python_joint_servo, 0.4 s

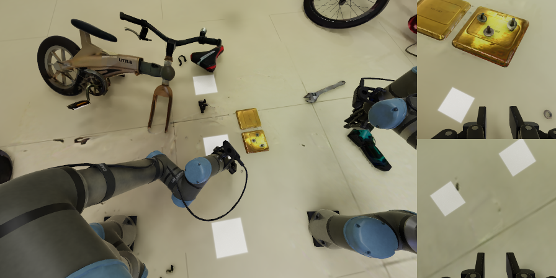R joints -85 -83 -118 -70 89 -60, 421 -548 180, -1 0 -100, 91 -42 -1, 26. L joints -131 -110 -133 9 82 11, 310 -47 65, 35 -50 -79, -82 -57 0, 27. Camera 108 74 817, 37 -2 -93, -2 -100 1
right.servo_j([-1.485, -1.456, -2.061, -1.223, 1.557, -1.051])
right.gripper.move(0.026)
left.servo_j([-2.284, -1.920, -2.323, 0.155, 1.437, 0.196])
left.gripper.move(0.027)

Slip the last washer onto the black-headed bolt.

finish()
